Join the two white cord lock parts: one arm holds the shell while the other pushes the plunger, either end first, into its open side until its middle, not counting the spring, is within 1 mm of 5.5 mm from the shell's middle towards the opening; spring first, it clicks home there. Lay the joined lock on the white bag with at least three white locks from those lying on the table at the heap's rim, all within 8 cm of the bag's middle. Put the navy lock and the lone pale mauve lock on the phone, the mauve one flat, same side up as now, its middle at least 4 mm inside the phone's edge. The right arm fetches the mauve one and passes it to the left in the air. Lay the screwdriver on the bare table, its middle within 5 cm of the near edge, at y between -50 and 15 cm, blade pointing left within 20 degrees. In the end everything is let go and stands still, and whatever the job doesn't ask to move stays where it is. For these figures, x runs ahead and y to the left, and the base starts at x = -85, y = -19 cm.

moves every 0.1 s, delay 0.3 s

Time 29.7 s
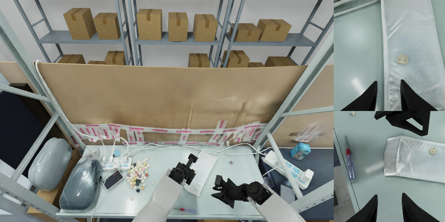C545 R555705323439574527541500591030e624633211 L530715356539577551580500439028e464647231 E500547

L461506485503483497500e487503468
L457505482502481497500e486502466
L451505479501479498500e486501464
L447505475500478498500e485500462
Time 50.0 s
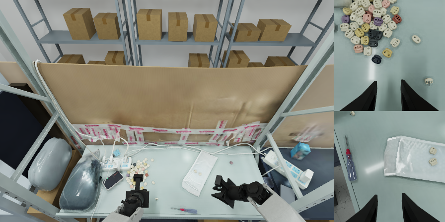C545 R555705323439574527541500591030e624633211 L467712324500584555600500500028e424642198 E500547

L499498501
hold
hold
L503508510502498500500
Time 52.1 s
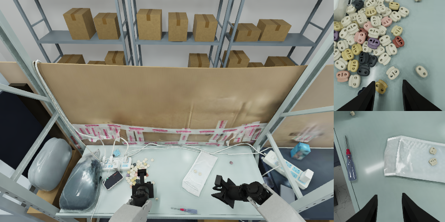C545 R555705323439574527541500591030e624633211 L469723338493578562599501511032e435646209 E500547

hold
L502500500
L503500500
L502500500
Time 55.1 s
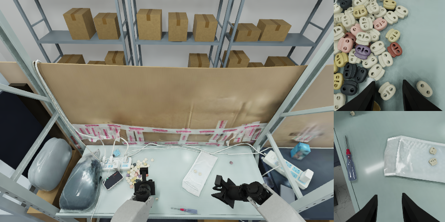C545 R555705323439574527541500591030e624633211 L470729343493578563599501510033e438647215 E500547

L502501498
L501501499
L501501499
L501501499500500499506
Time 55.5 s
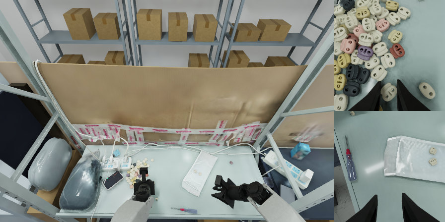C545 R555705323439574527541500591030e624633211 L470729344492577563599502511019e438647215 E500547

hold
L501501498
L501501498
L501501498
L501501498
L501501498
L501501498
L504493499499502500500
L507484500499503500500
L525477506499510500500
L540472515501515500500
L550473521501518500500
L548471527502517500500
L548474528502517501500
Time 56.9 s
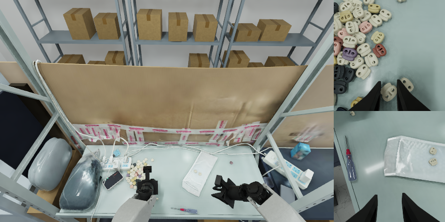C545 R555705323439574527541500591030e624633211 L482725343502579561600499498019e438646218 E500547

L549477527502518501500
L551484525502518501500
L551488525502517501500
L554492527501517501500
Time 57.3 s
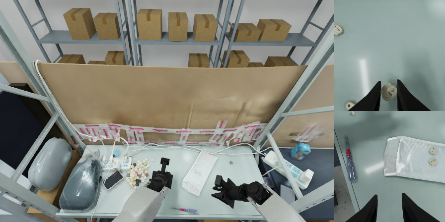C545 R555705323439574527541500591030e624633211 L502717352518578559596499472019e439645230 E500547

L556494527501518500500
L555497528502518500500
L553499529503517501500
L548502527502515501500
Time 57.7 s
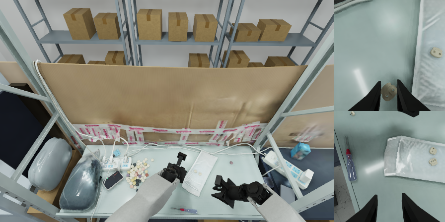C545 R555705323439574527541500591030e624633211 L524717359533579551585498448019e445642246 E500547

L546502524502514500500
L534504519502511500500
L523508514502508500500
L511509508501504500500
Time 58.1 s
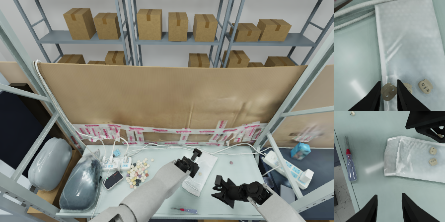C545 R555705323439574527541500591030e624633211 L543721367544579543571498430019e458636262 E500547

L503510504
L498505502
L497502501
hold
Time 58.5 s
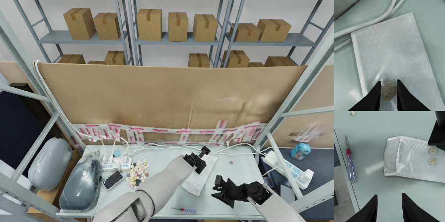C545 R555705323439574527541500591030e624633211 L551723371549577540565498424019e468632269 E500547

hold
hold
hold
hold
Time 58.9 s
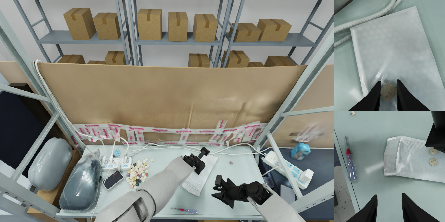C545 R555705323439574527541500591030e624633211 L550725370548578540565499424019e469631270 E500547

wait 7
L500499500500501500514
L500499500500501500509
L499499501500500500505
hold
hold
hold
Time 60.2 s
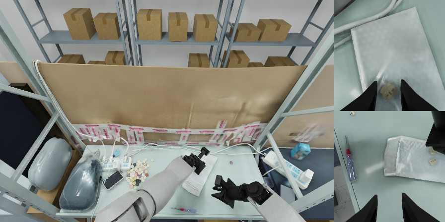C545 R555705323439574527541500591030e624633211 L550724370548578541565499424028e468631269 E500547

L497489499500499500500
L494479497500498500500
L473476498500494500500
L452480498500490500500
L436490497499488501500
L431498495498488502500
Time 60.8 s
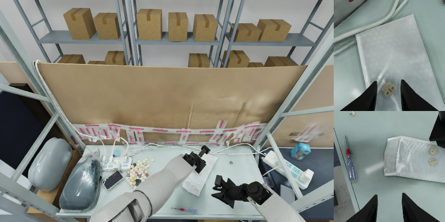C545 R555705323439574527541500591030e624633211 L549717371548577543567500426028e461633267 E500547

L434500495498488501500
L439498495499489500500
L441499496499489500506
L440501496499489501506
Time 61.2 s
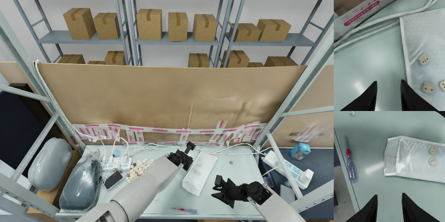C545 R555705323439574527541500591030e624633211 L523713371539577550579500438028e445636259 E500547

L440505496499488501506
L441507496499488500500
L443510497499489500500
L447511497499490500500
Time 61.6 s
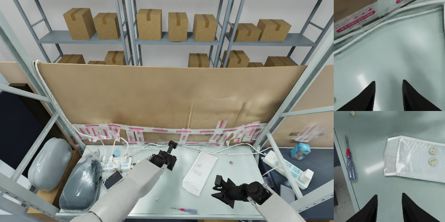C545 R555705323439574527541500591030e624633211 L501711372531577556587500452033e433638251 E500547

L460513500499492500500
L470515502500493500500
L485516504500495501500
L499515504499497500500
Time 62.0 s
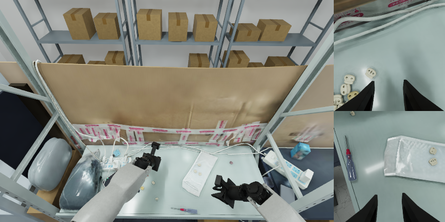C545 R555705323439574527541500591030e624633211 L480715372523577559593500464034e428638246 E500547

L507510504
L509505504
L504500507
L503499507
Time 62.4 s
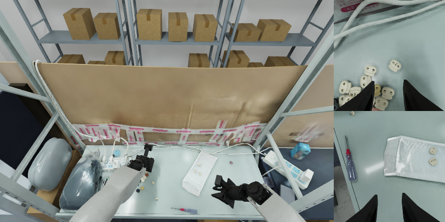C545 R555705323439574527541500591030e624633211 L474723372518579559595501470034e428638246 E500547

L502501505
L503502504
L503500503
L503498503
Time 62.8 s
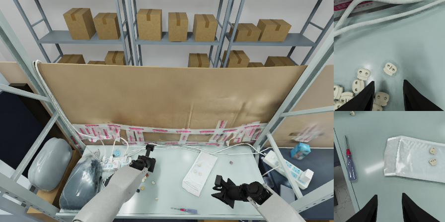C545 R555705323439574527541500591030e624633211 L475723374519578559595500470034e430638247 E500547

L503497502
L502498502
L502498501
L502498501
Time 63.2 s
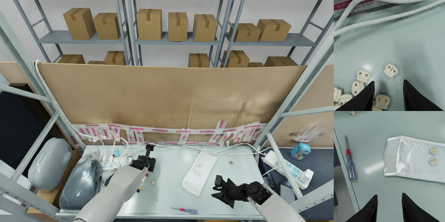C545 R555705323439574527541500591030e624633211 L475724374519578559595500470034e431638248 E500547

L502498501
L501498501
L501498501
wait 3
L502503505
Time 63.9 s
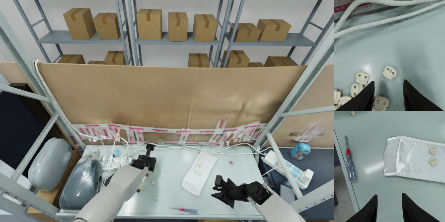C545 R555705323439574527541500591030e624633211 L476723375519578559595500470034e432638249 E500547

L503506509
L506505511
L507502510
L505500508
L502503504
L500505502
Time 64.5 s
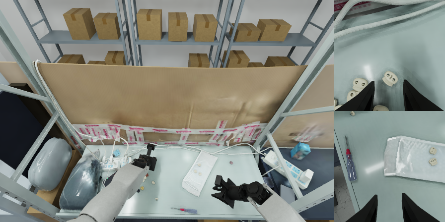C545 R555705323439574527541500591030e624633211 L477726378519578559595500470034e435638252 E500547

L500506501
L500505501
L501504501
hold
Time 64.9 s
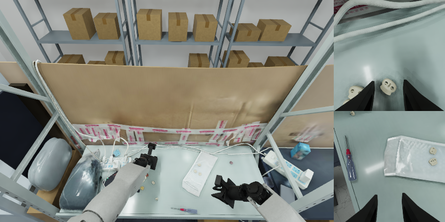C545 R555705323439574527541500591030e624633211 L478728379519578559595500470034e437637254 E500547

hold
L500500499500500500480
L500501498500500500480
L501501498500500500489
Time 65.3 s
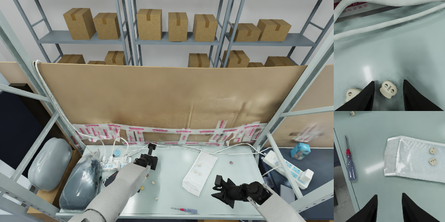C545 R555705323439574527541500591030e624633211 L478729379519578560595500470034e438637255 E500547

hold
hold
hold
L500499499500500500506
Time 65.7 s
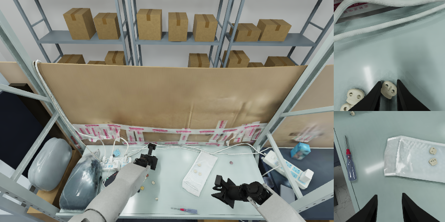C545 R555705323439574527541500591030e624633211 L478729379518578560595501470019e438637254 E500547

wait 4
L503491500
L505482499500501500500
L523475497500506500500
L538475493500509500500
L547479490500510500500
L552479491500510499500
L554482491500511500500
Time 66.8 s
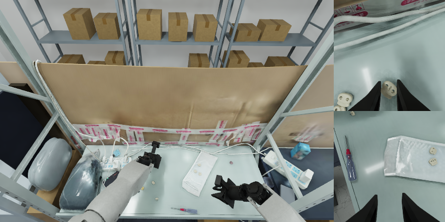C545 R555705323439574527541500591030e624633211 L487722378523578558593500463019e437637254 E500547

L558483490500511500500
L562483493501511499500
L560485495501511499500
L559493494501511499500
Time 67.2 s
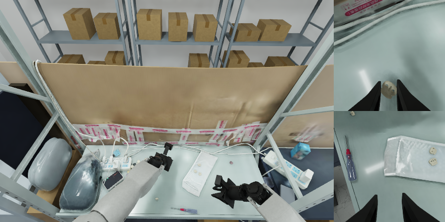C545 R555705323439574527541500591030e624633211 L506719372530579553587501450019e440638255 E500547

L558498493500510499500
L556503493500510500500
L557503493500511500500
L552504496501509500500
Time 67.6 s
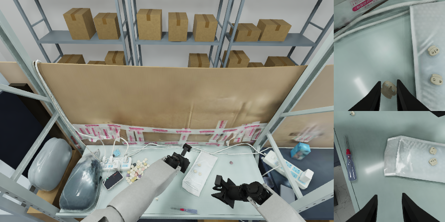C545 R555705323439574527541500591030e624633211 L530716369539578548578500437019e450637259 E500547

L545504498501508499500
L532508499501506499500
L520511500500505500500
L508511502
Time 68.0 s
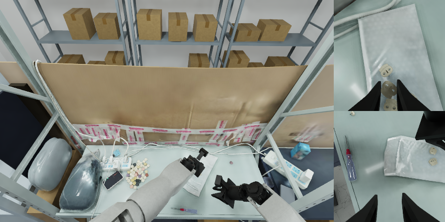C545 R555705323439574527541500591030e624633211 L551720365546578542569499427019e462635264 E500547

L501509504
L497505504
L497500503
L499497503
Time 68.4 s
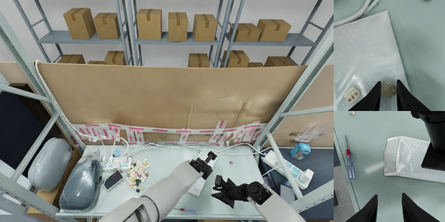C545 R555705323439574527541500591030e624633211 L558725363549578540565499424019e470633266 E500547

L498498503
L498498503
L498497503
L499498502
L500498501
L500498501
L499498501
hold
L500499500500500500514
L500499500500500500509
L500498500500500500505
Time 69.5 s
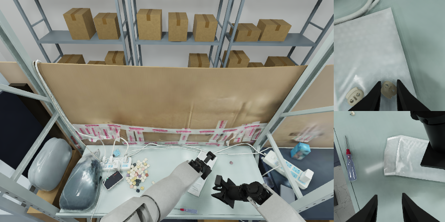C545 R555705323439574527541500591030e624633211 L557725364548578540565499424019e471633266 E500547

hold
hold
hold
L495489498500501500500
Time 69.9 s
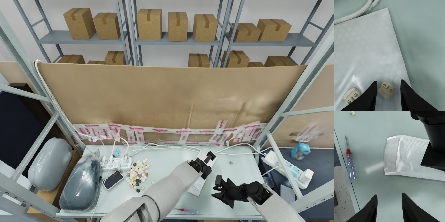C545 R555705323439574527541500591030e624633211 L557725364548578540565499424028e470633266 E500547

L491478496500503500500
L475478492500505501500
L469489492500505501500
L458494489499506502500
L467499487498505502500
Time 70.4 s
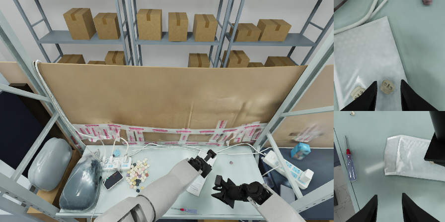C545 R555705323439574527541500591030e624633211 L556717364550577539562499421028e463634266 E500547

L461496485499506502500
L470498490500504501500
L466495485499507500500
L473498488499505501500
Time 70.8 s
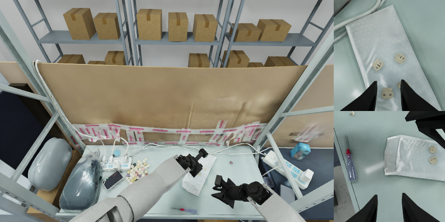C545 R555705323439574527541500591030e624633211 L540715362551579535556500417028e447634265 E500547

L464496485499507501500
L470498491500505501500
L460495489500507501500
L470498492500504502500
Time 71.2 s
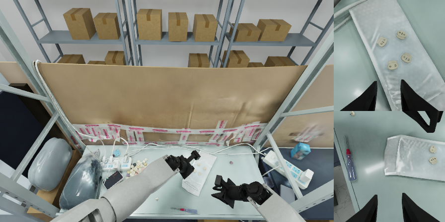C545 R555705323439574527541500591030e624633211 L531713357554579530549499413028e435632263 E500547

L462496486500507501500
L449495485500509501500
L439496481499511501500
L427500485500510503500
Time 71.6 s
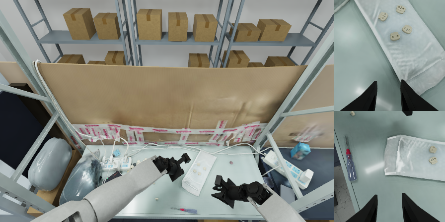C545 R555705323439574527541500591030e624633211 L517712353554580525542499409028e421628261 E500547

L427503486501509504500
L432503484500510503500
L437503481499511502505
L436504482500511502505
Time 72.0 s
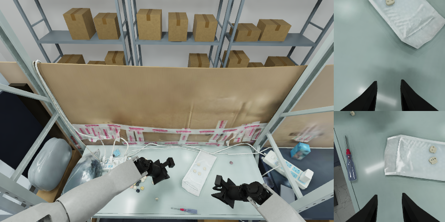C545 R555705323439574527541500591030e624633211 L494712345557581516528499404028e406621257 E500547

L440505484500510502500
L442507484500509502500
L452512487500507502500
L463515489500506502500
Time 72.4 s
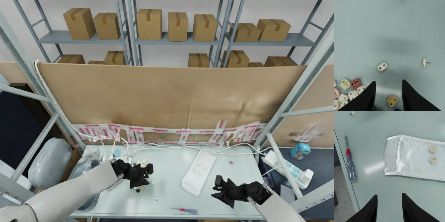C545 R555705323439574527541500591030e624633211 L471713337558581506512499401031e393614253 E500547

L482517493499504502500
L499516495499503501500
L511511498
L514506499
